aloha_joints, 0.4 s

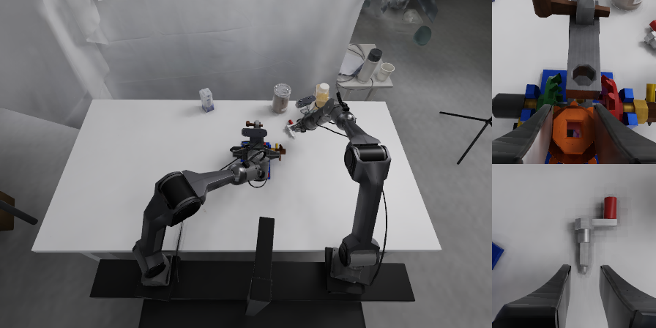R joints 18 129 -100 24 47 -36, 526 -206 74, 36 33 -87, 45 -88 -14, 23. L joints -56 112 -80 60 46 -93, 383 -17 129, 76 -1 -65, -3 -100 -1, 29. Camera -173 38 927, 52 -2 -85, -1 -100 2
[-0.977, 1.954, -1.394, 1.055, 0.801, -1.618, 0.28, 0.308, 2.253, -1.745, 0.411, 0.820, -0.632, 0.22]

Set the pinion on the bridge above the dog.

[-0.965, 1.963, -1.418, 1.035, 0.778, -1.584, 0.00, 0.308, 2.253, -1.745, 0.411, 0.820, -0.632, 0.21]
